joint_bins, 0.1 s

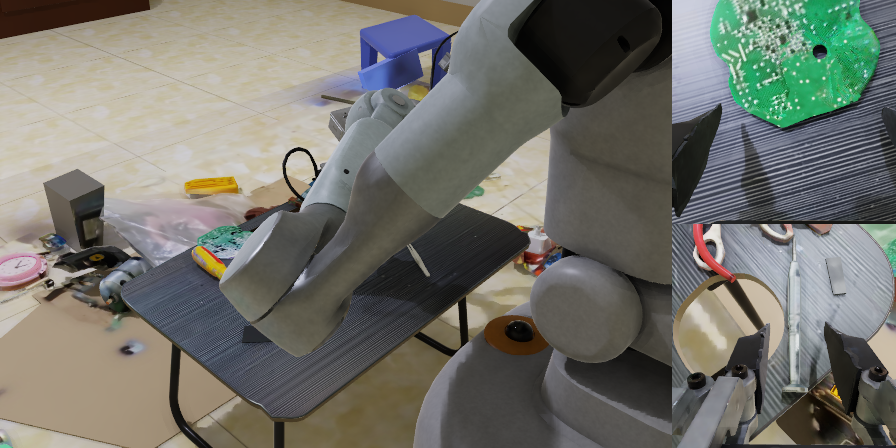R joints -42 48 13 83 6 -31 -56, 547 -239 33, 41 54 -74, 79 -61 0, 33. L joints 27 -58 32 -110 -102 40 -73, 442 39 26, 41 -13 -90, -27 -96 1, 92. Camera -274 767 658, 61 -62 -50, -71 -70 0

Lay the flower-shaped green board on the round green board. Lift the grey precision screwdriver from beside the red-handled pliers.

128 128 128 128 128 128 128 89 126 127 130 131 124 128 126 255
